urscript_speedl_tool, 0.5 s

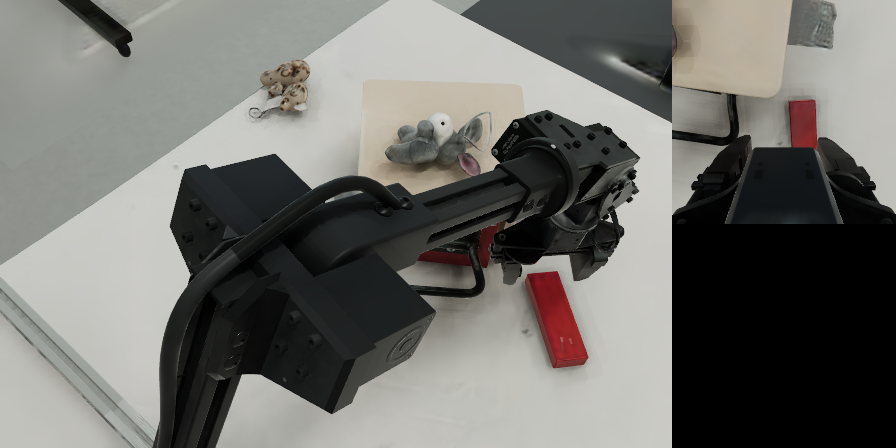R 174 515 339, 2 99 15, 100 -3 5, 53. Camera 597, 0 80 59, 100 0 0

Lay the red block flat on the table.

speedl(in_tool([-0.003, 0.035, 0.044, 0.04, -0.18, -0.10]), a=5)
rq_move(0)
